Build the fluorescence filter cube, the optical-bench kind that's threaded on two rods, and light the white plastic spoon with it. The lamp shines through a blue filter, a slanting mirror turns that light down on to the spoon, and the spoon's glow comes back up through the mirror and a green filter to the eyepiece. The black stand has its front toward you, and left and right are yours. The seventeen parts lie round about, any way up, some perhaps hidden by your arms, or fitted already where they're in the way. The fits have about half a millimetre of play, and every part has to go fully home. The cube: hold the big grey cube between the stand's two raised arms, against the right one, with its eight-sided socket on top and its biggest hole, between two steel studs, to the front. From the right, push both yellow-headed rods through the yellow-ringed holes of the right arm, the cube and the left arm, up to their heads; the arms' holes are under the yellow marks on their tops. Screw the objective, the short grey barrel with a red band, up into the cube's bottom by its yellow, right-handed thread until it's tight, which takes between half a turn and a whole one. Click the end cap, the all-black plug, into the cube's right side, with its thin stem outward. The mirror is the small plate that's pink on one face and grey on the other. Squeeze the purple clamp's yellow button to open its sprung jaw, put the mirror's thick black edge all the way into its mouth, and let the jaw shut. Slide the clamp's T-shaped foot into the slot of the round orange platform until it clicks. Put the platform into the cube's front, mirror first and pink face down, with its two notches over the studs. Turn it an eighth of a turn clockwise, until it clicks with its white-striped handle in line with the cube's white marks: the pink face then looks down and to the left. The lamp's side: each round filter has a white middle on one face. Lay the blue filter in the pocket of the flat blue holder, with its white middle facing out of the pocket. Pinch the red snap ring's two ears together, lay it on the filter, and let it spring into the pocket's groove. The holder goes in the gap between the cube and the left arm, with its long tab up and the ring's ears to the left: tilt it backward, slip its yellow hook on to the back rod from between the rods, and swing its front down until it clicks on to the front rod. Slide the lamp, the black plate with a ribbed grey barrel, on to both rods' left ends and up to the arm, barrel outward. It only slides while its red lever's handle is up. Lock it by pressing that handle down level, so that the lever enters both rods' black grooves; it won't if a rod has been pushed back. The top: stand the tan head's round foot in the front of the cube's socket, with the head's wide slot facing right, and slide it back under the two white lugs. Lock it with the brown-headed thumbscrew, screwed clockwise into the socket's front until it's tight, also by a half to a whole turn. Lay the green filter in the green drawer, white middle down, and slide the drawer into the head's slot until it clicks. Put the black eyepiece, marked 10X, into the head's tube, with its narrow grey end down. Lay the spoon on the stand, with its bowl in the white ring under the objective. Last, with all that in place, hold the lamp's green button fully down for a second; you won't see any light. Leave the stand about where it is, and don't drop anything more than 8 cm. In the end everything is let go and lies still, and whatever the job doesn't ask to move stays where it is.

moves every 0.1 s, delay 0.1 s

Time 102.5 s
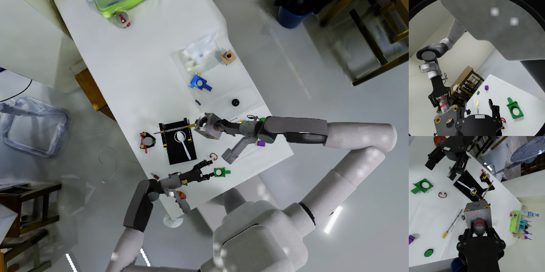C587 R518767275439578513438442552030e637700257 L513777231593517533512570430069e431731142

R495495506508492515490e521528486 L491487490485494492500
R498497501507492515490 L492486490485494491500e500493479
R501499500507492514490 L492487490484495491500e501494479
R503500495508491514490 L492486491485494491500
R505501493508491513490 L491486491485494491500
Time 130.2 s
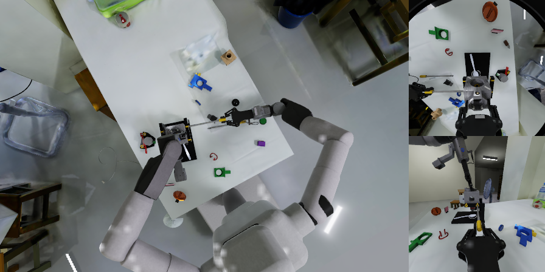C587 R523798285402499481481500598015e627743259 L473778268494597524402499480056e444693183

R490498498
R490498498
R490498498
R490498498
R490498498
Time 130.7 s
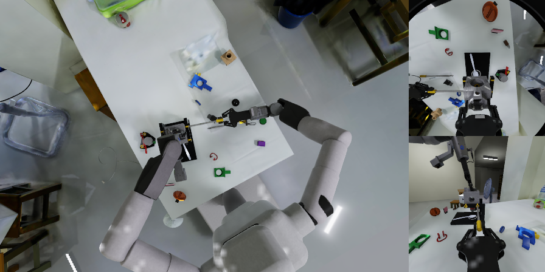C587 R519799285402500481481500598015e625743260 L473778268494597524402499480056e444693183

R490497498
R492497499
R492498499e498505498
R491498498e498505498
R490498498
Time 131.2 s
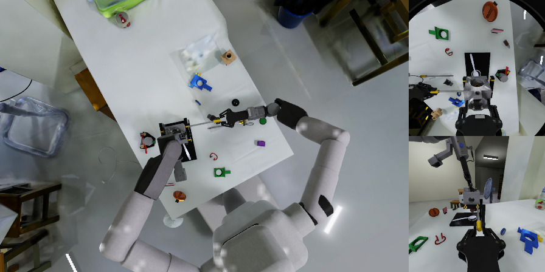C587 R516798284402500480480500598015e624744260 L473778268494597524402499480056e444693183

R490498498
R489498498
R489498498
R488498498
R488498498
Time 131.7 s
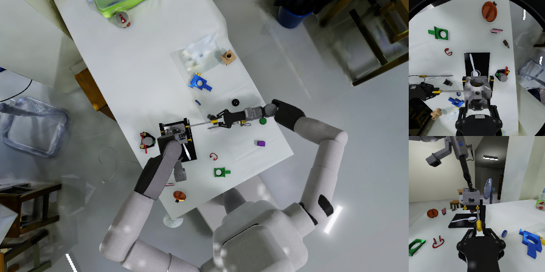C587 R513799284402500481481500598014e623745260 L473778268494597524402498480056e444693183

R488498497 L502501500
R488498497 L502501500
R488498497 L502501500
R488498497 L502501500
R491498498 L502501500
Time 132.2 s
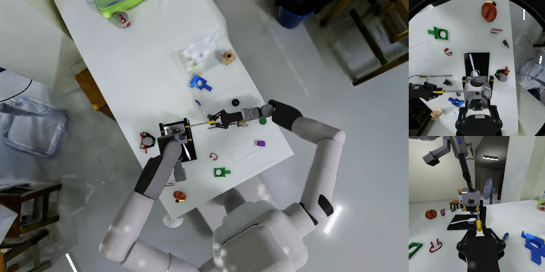C587 R510798283402500481481500598014e621746260 L472778268493597524402498480056e444693183

R491498498 L502501500
R489498498 L503501500
R488498497 L503501500
R488498497 L503501501
R488499497 L503501501
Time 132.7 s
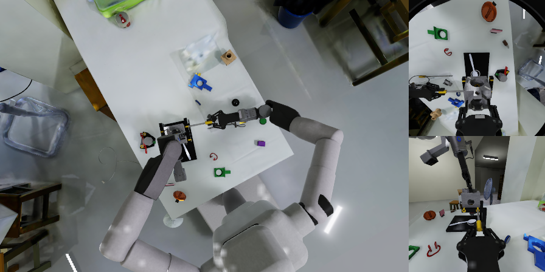C587 R507798282402500481481500598014e620746261 L472778268493597524402498480056e444693183

R487499497 L503501501
R488499497 L502501500
R489499498
R489499497
R489499497
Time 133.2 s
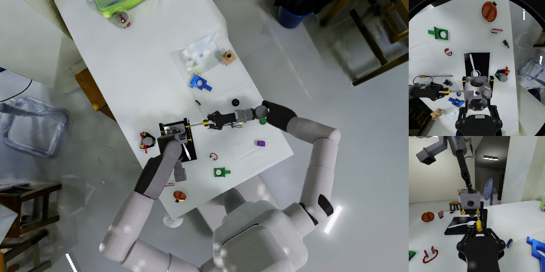C587 R503798281402499481481500598014e618747261 L473778268494597524402498480056e444693183

R490499498
R489499498
R489499497
R490499497
R490499498
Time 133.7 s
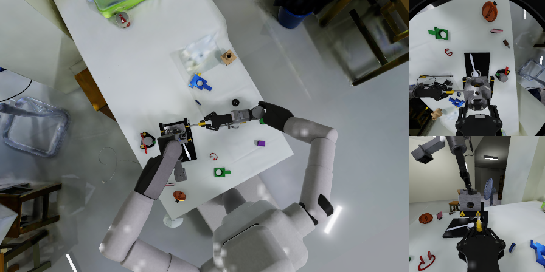C587 R499798281402499481481500598014e616748261 L473778268494597524402499480056e444693183

R489499498
R491500498
R500500500
R500500500
hold
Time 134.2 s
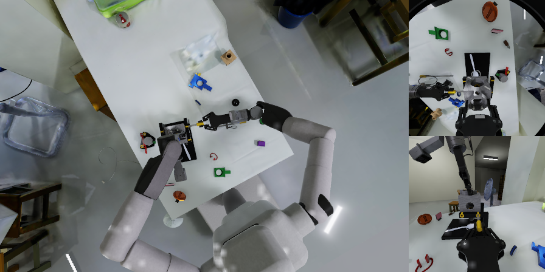C587 R497798281402499481481500598014e614748262 L473778268494597524402499480056e444693183

hold
R496500499
R494500499
R491500498
R500500500
R500500500
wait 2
